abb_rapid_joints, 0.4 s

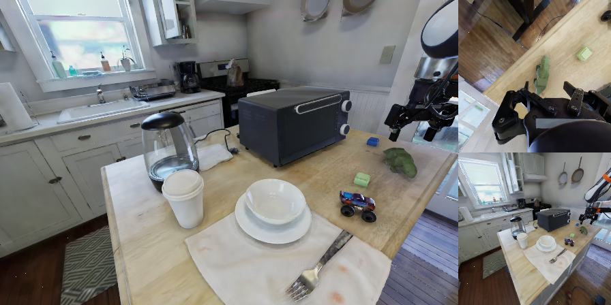R joints -12 12 -22 -132 9 143 4, 441 -288 95, 1 2 -100, 69 72 2, 88. Camera 376 410 351, 71 -53 -47, -63 -78 -7
MoveAbsJ [-11.9,12.4,-21.5,-131.7,9.0,143.2,4.2], vmax, fine, tool0;
g_MoveTo 88.2;

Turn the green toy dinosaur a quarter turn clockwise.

MoveAbsJ [-11.6,15.2,-21.8,-130.3,9.9,144.8,11.2], vmax, fine, tool0;
